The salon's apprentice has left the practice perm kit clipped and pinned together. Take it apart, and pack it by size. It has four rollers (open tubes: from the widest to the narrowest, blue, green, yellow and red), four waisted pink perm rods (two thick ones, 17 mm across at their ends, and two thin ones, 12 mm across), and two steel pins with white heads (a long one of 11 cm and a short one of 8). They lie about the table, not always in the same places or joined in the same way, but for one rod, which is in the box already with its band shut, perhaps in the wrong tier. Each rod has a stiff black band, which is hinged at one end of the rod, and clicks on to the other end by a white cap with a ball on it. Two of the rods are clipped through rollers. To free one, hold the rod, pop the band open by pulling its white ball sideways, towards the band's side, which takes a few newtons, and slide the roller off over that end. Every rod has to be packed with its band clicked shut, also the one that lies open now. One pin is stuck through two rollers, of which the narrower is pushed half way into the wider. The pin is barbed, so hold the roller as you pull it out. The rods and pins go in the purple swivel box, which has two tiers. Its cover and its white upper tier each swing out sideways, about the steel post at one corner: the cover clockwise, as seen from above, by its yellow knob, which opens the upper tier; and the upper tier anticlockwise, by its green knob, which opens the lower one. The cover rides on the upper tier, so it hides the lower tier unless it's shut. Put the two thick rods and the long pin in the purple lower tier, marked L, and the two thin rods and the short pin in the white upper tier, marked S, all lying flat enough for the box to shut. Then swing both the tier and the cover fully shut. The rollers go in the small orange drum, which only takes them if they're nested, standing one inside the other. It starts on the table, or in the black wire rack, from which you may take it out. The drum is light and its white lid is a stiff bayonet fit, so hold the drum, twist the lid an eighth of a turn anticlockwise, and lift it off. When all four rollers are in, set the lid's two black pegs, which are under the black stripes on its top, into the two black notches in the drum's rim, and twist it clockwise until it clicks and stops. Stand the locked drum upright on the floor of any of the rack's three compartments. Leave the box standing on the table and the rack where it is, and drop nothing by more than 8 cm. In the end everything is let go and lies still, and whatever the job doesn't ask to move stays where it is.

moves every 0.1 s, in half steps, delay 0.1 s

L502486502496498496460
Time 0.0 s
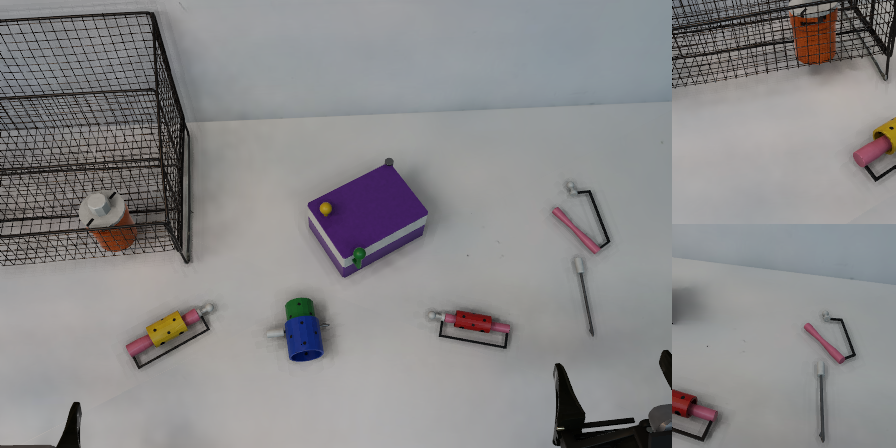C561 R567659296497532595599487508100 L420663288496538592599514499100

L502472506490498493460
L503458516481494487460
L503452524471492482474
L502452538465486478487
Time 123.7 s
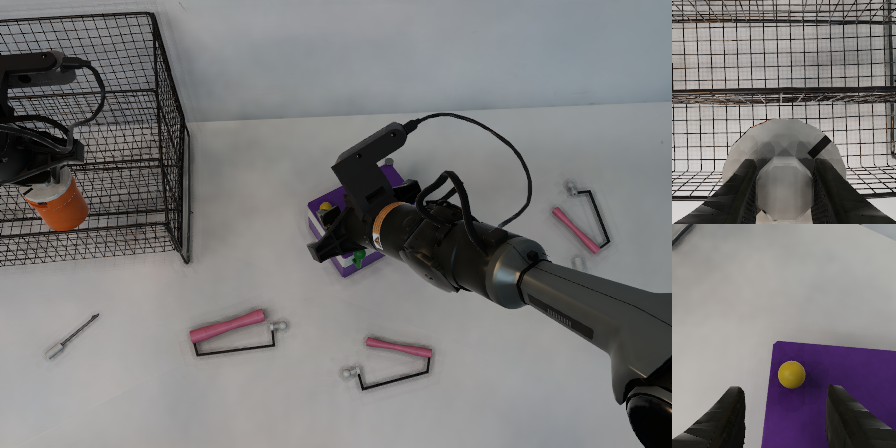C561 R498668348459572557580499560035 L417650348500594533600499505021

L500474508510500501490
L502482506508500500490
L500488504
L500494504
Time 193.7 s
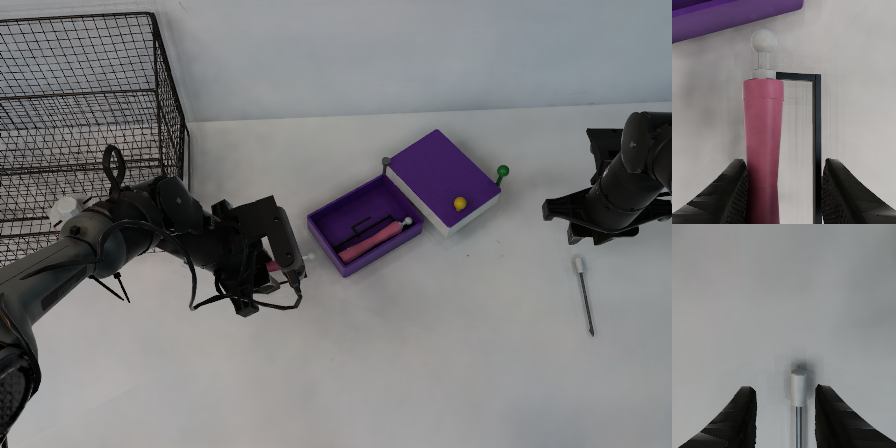C561 R579683345501600503600499498026 L482687339540591512530499405030

R509516482488500501500 L603484604500476500490
R504512492494498502500 L597488587502474500490
R502510494 L590490577502474500490
R502512494 L569488556502478498490
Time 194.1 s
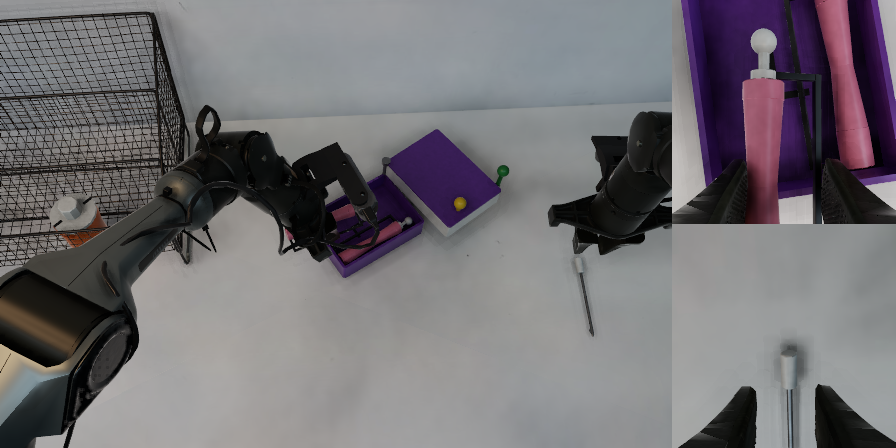C561 R580683344501600501600499498026 L500688355538591517542499409030

R502512494 L550486541502482498490
R502508496 L523484525502488500490
R502506496 L507480516504492500490
L497478512
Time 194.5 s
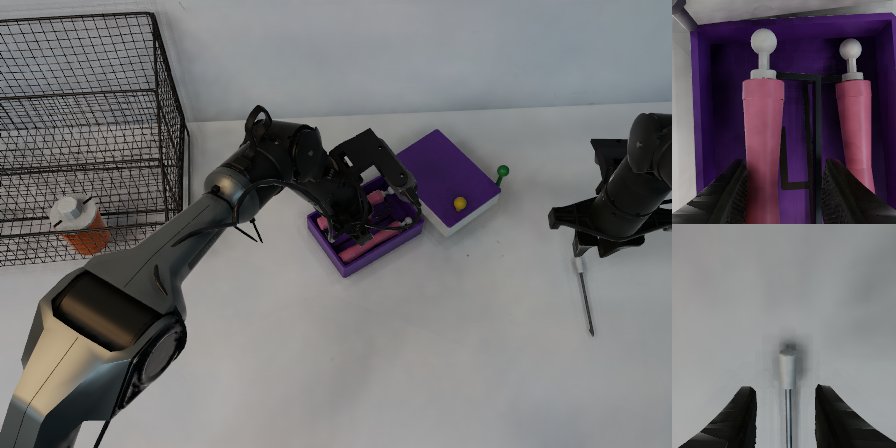C561 R580684343500600499600500499026 L506690358536591518548498412030

L495478510
L497478510
L497478510
L497478510
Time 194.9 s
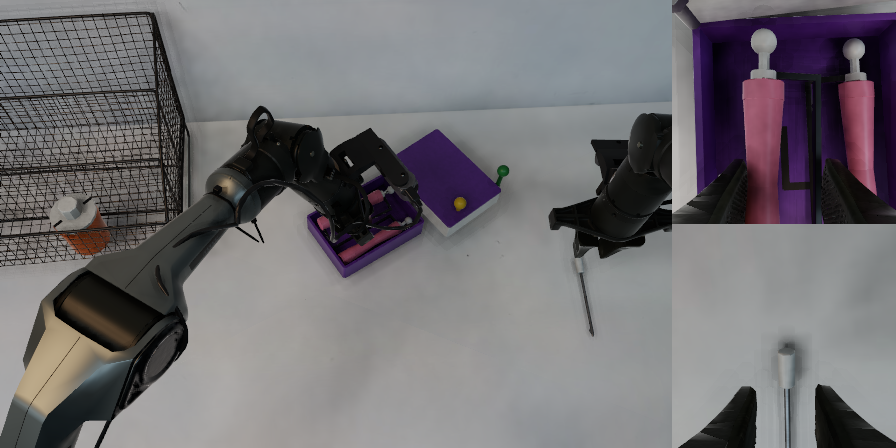C561 R580684343500600499600500499026 L506690358536592519549499413030

L500480508
L500484506
L498488502
L498494502
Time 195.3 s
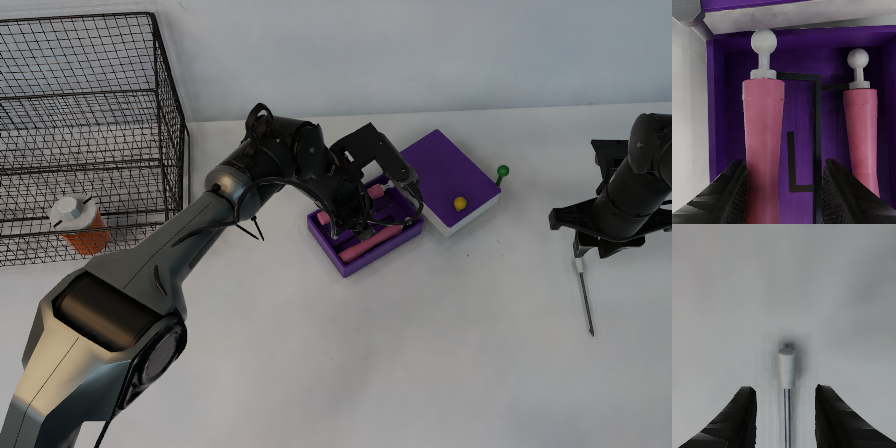C561 R580684343500600499600500499026 L506687359536591520549500413030

hold
hold
hold
hold
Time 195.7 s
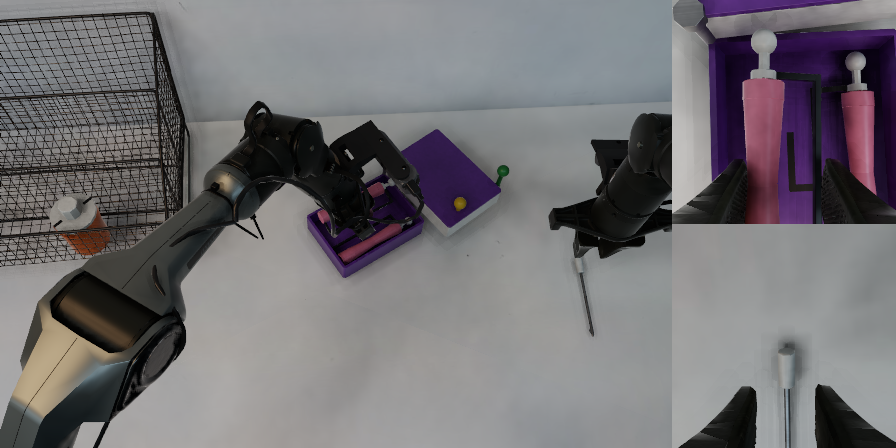C561 R580684343500600499600500499026 L506687359536591520549500413030

L498508500492498498490
L496512500484496495490
L494522500482494495490
L494532498482494495490
L496538498486496497490
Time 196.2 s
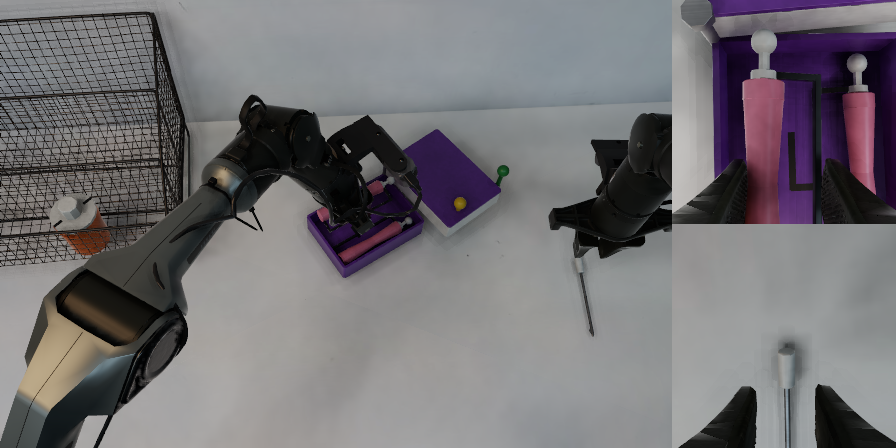C561 R580684343500600499600500499026 L506688360538591516550494414030

L500540496492498498490
L500540498494498498490
L500538498
L500532502
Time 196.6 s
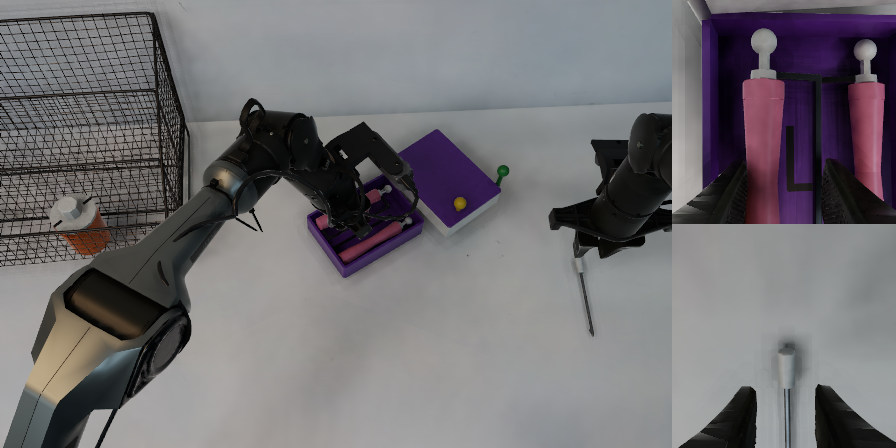C561 R580684343500600499600500499026 L506691359538592513551491415030

L500524502
L500518502
L500514502
L500514502
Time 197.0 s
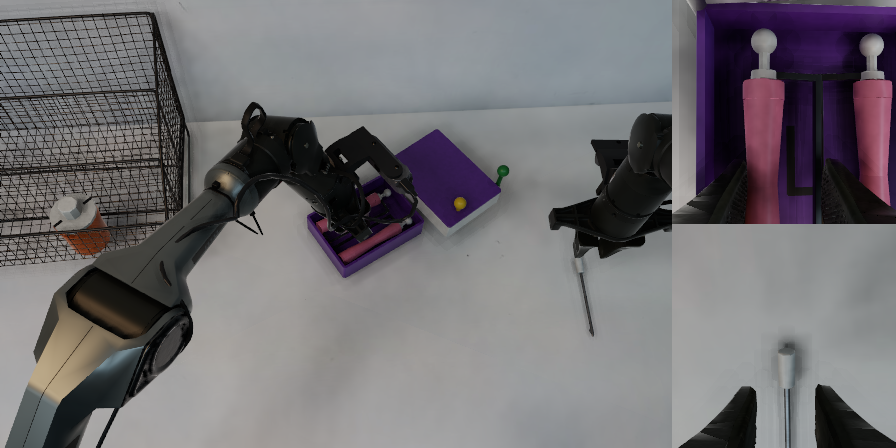C561 R580684343500600499600500499026 L506693359538592512552490415030

L500514502
L500514502
L498510502
L500504500
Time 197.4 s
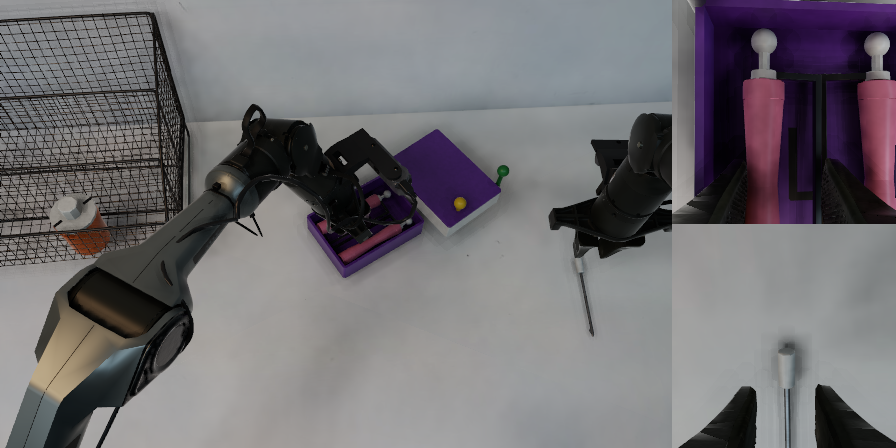C561 R580684343500600499600500499026 L506695359538592512552490415030

hold
hold
hold
R500518500 L500498500500500500514
R502536502500498498500 L500498500500500500506
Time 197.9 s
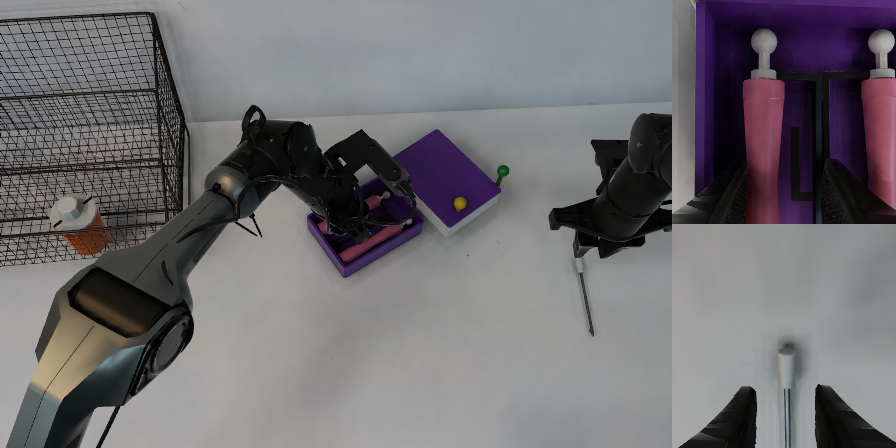C561 R580685343500600498600500499026 L506695359539591512552490415034

R502550502 L500482500
R502552506 L496464502
R502544506 L496450500
R502534506 L496442498
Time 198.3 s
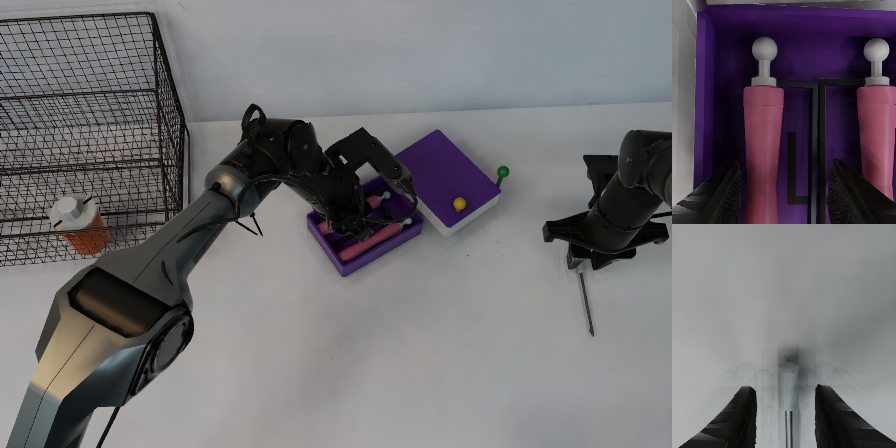C561 R580693342500600497600500499026 L506693359539591513552490415036

R502520506 L496454498
R502508506 L496470498
R502502506 L496482498
R502500506 L496488498
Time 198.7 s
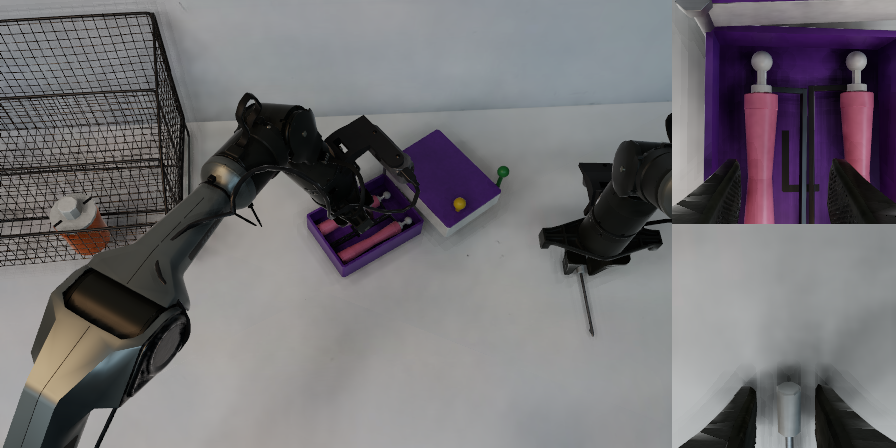C561 R580696342500600497600500499026 L506688359539591512551489415036

R500500504502496498492 L496488498
R502500504502496498492 L496488498
R500500504502498498487 L498488500
R500500502502498500489 L500490500
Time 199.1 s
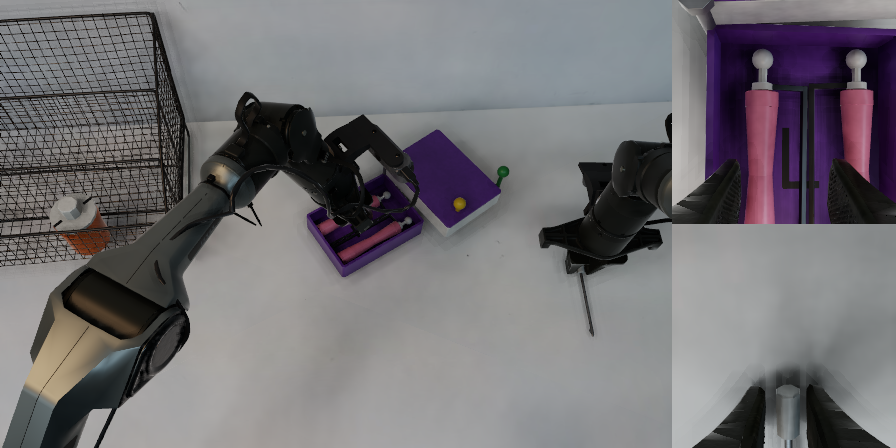C561 R580696343500600498600500499013 L506687359539591512552490415036

R500500502500498500492 L500494500
R500500500500500500493
R498500500500500500495
R500500500500500500495
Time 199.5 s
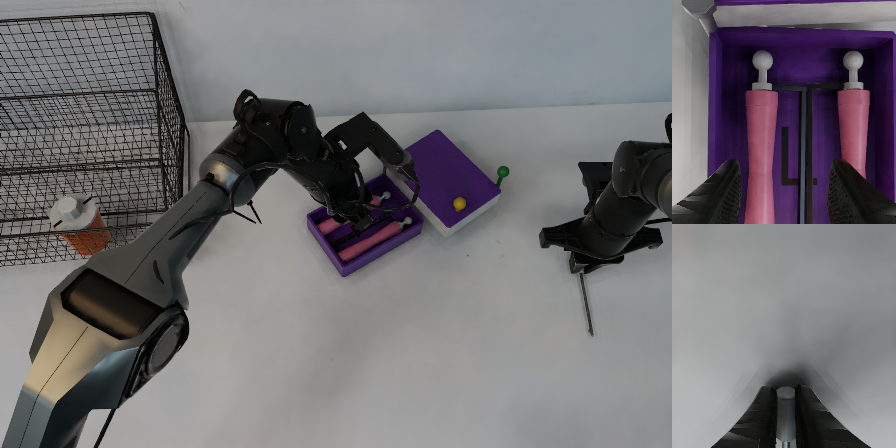C561 R580696343500600498600500500009 L506687359539591512552490415036

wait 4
R500474500 L486484499502496500500
R500450500 L474468499502490500500
R494434502500496500492 L446438493504480500500
R490424507502492500492 L424416490508474498500
R479440511504480498492 L405404479510468499500
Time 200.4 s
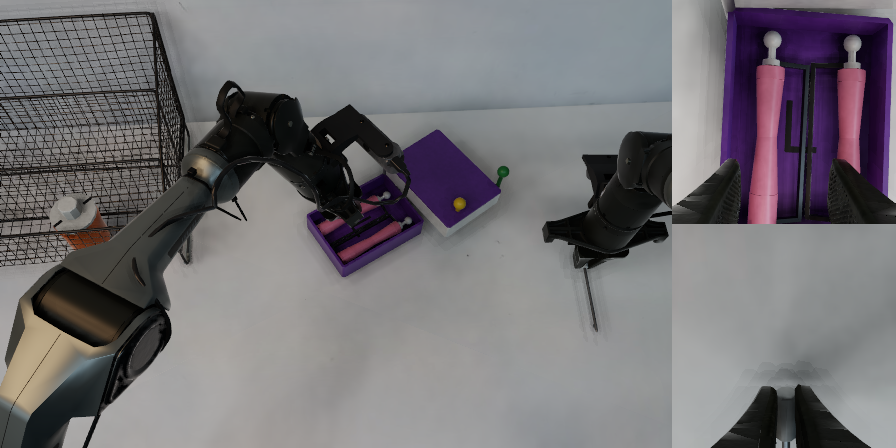C561 R580689343501600499600499501009 L498678357537592515558490419036

R467456514504470498492 L396400468512464499500
R449462517506454498492 L392410454512464499500
R437458521508442496492 L391420444510464499500
R415442519512426495492 L403440443510468499500
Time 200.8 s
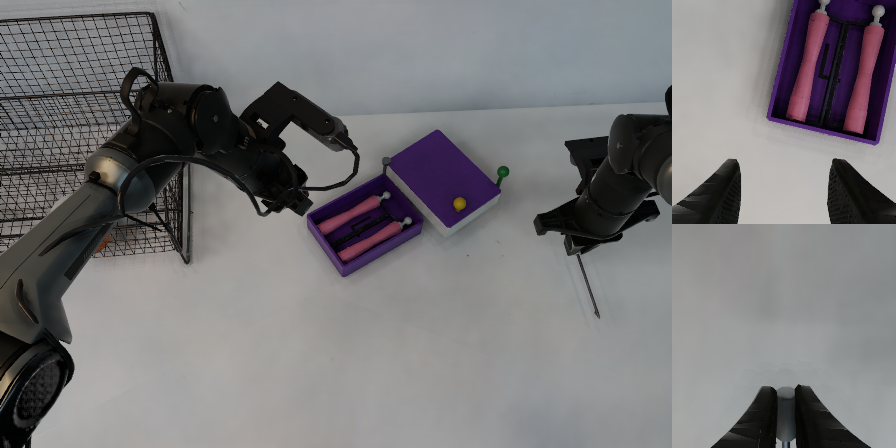C561 R573685345501600501597498523009 L480660349532591527573495432036

R401430517516414495492 L415456445508472498500
R390420506518404493493 L438474457508478498500
R386414498520400493493 L456486468506484498500
R384414490521398491493 L477494485504490498500
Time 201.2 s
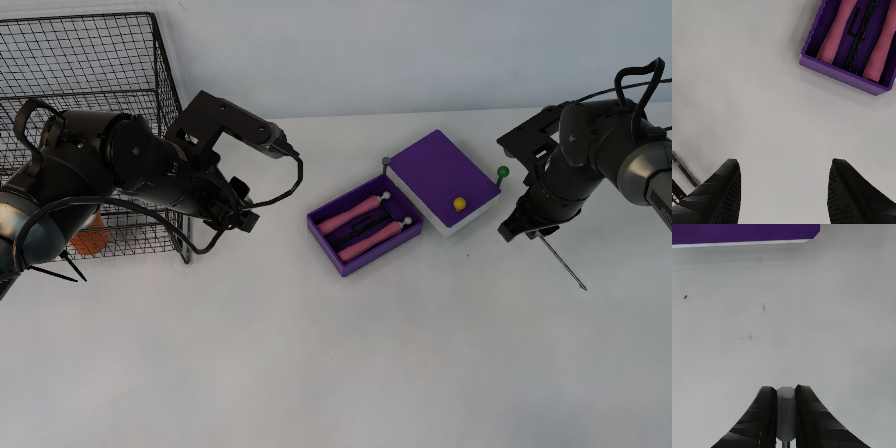C561 R555675347501599511573492568009 L468653340529589535581496442036

R385416486521398489493 L490500497
R382430488519398489493 L498504504
R378440491519398487493 L498506506
R370468501515400487493 L500504506
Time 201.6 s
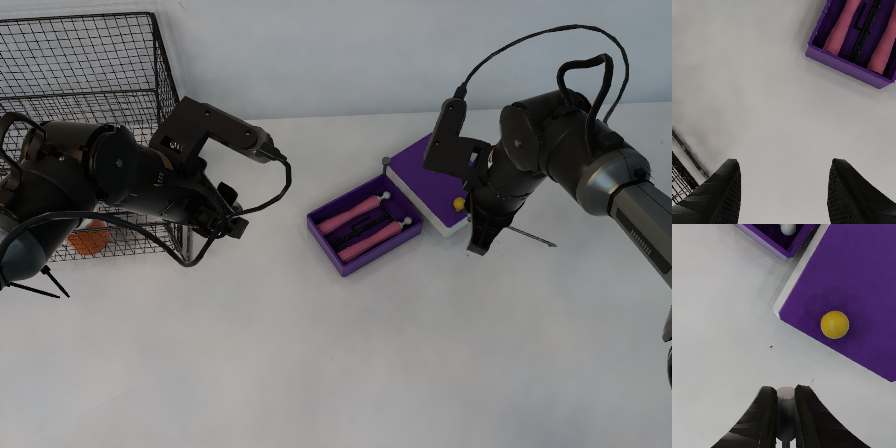C561 R536665344497598520523481595009 L467653339528589536582496443036

R361490513513400485493 L500504504
R363532521505410482493
R369562523501418482493
R391576520497436484493
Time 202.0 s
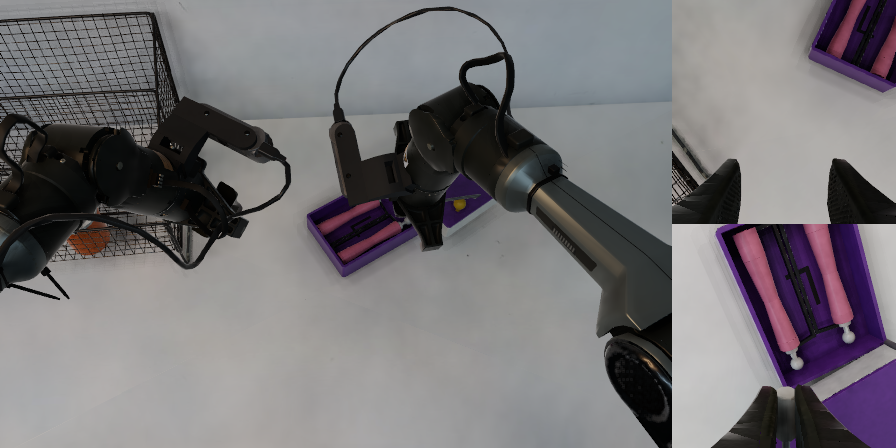C561 R513669348493597523470476592009 L467653340528589537583497444036

R413578519497452486493
R439560513497468490493
R457546510496478494493
R478520505498488496493
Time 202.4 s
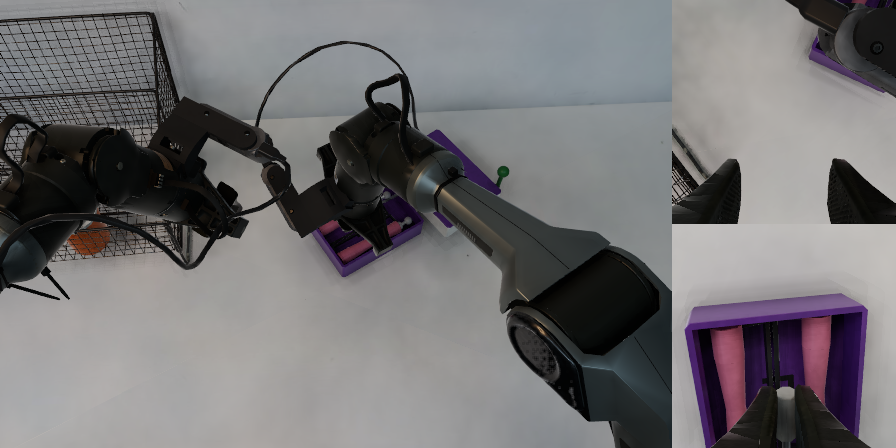C561 R500682351494598519448480583009 L467653340528589537583497444036

R490504501498494498493
R496494500
R498490500
R500492498
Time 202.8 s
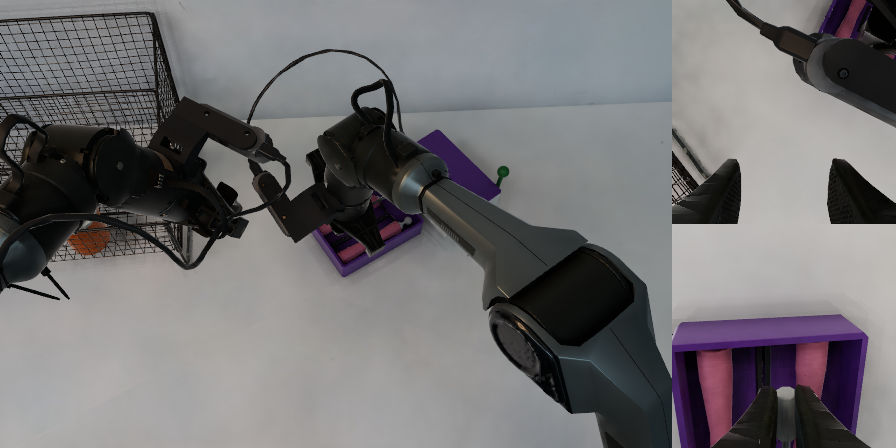C561 R499683351494598519446481582009 L467653340528589537583497444036

R500492498
R500494498
R498494500
R498496500
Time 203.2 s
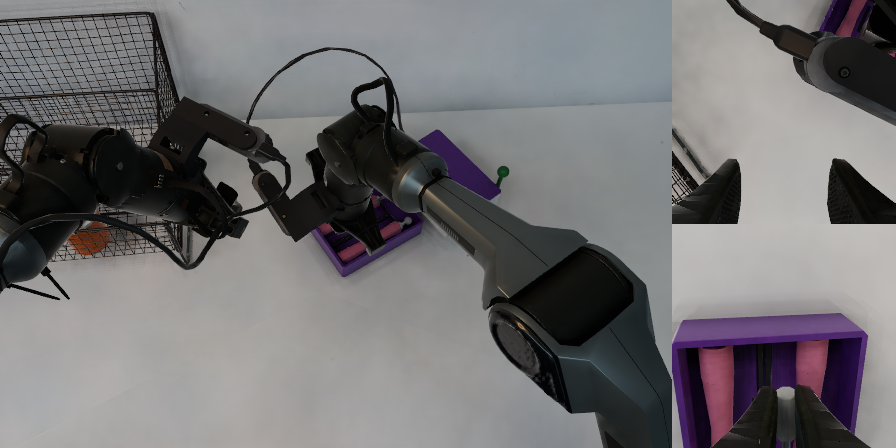C561 R499682351494598518446481582009 L467653340528589537583497444036

hold
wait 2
R500508494
R503516490500504500493
R503526490
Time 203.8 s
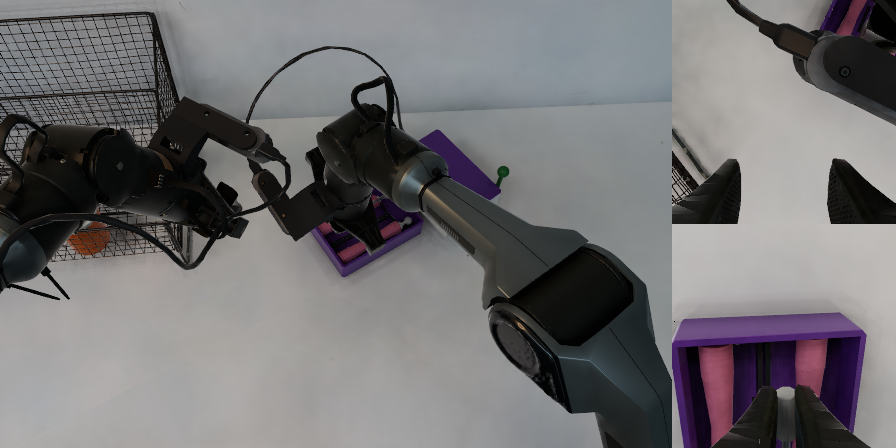C561 R500683350495598517445483582009 L467653340528589537583497444036

R498528496
R498528504
R498534504
R500538504
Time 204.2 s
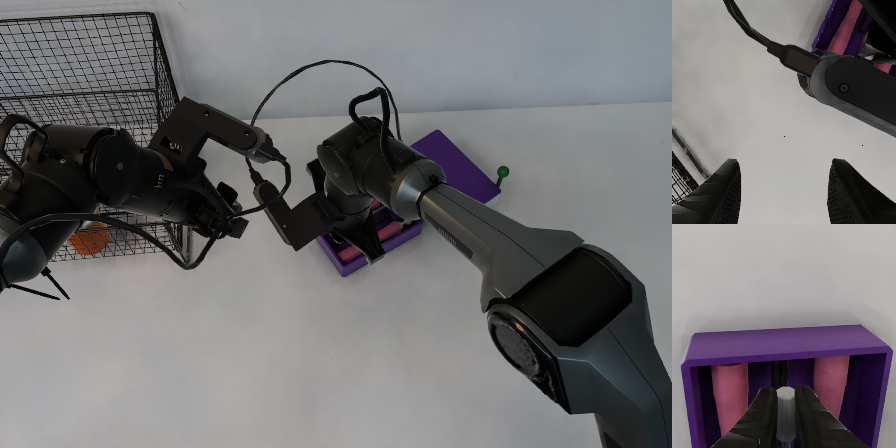C561 R499687349495598518446482582009 L467653340528589537583497444036

R500540502
R500530502
R502518502
R502510502
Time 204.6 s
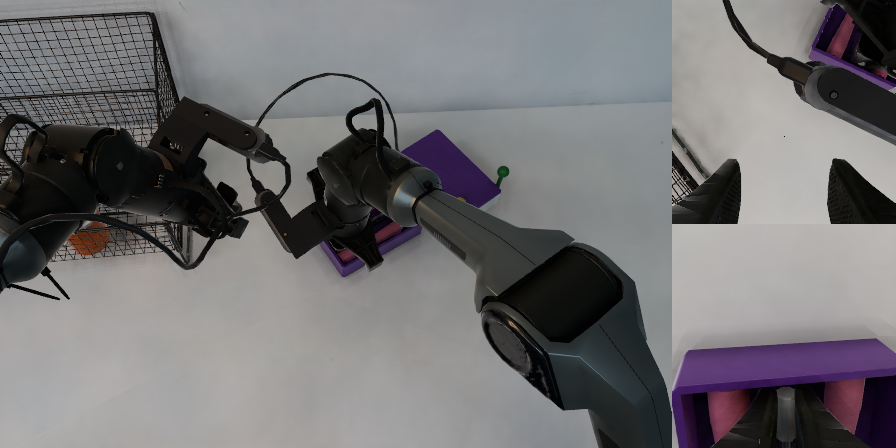C561 R499691349495598517446483582009 L467653340528589537583497444036

R502508502
R502508502
R502508502
R502506500
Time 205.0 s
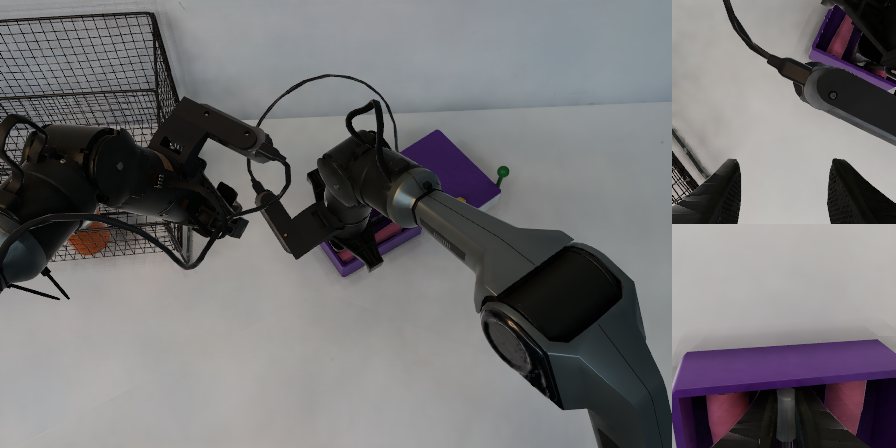C561 R499692349495598518446482582009 L467653340528589537583497444036

R502504500
hold
hold
hold
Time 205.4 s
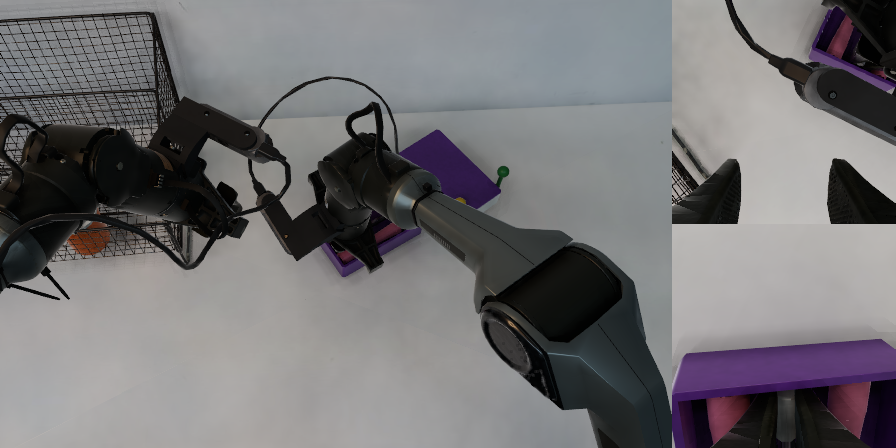C561 R500692349495598518447482583009 L467653340528589537583497444036

R500500500500500500514
R500500500500500500506
hold
hold
